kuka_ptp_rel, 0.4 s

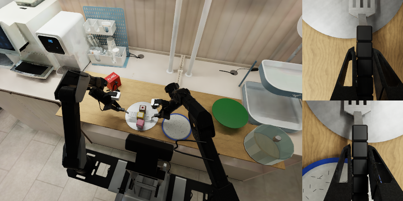R joints 36 156 -134 59 26 -60, 368 32 98, -8 48 -88, 99 14 -1, 16. L joints 7 129 -71 38 -39 91, 337 273 118, 5 -60 -80, -99 -10 1, 16. Camera -95 -41 904, 56 15 -82, 26 -97 0

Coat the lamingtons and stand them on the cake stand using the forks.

R: PTP_REL {A1 0.03, A2 0.27, A3 -0.84, A4 0.54, A5 0.01, A6 -0.32}
R: GRIP(0.0)
L: PTP_REL {A1 -2.66, A2 -1.29, A3 -0.49, A4 -0.42, A5 -0.14, A6 -3.43}
L: GRIP(0.0)
